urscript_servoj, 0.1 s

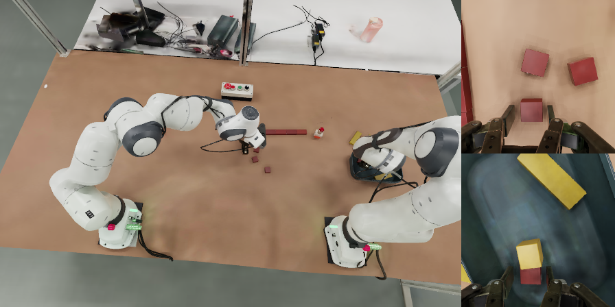R joints -5 8 -10 -163 17 177 84, 364 -650 24, 10 -4 -99, -91 41 -11, 47. L joints -40 46 -19 -95 22 136 17, 388 -35 12, 0 0 -100, -100 -9 0, 47. Camera -141 14 1178, 39 1 -92, 8 -100 2
servoj([-0.0813, 0.1314, -0.1818, -2.8464, 0.2958, 3.0828, 1.4595]) # right
rq_move(117) # right
servoj([-0.6955, 0.8104, -0.3375, -1.6515, 0.3850, 2.3683, 0.2886]) # left
rq_move(119) # left

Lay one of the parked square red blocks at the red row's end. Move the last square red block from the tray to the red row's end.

servoj([-0.0838, 0.1441, -0.1650, -2.8567, 0.3037, 3.1178, 1.4618]) # right
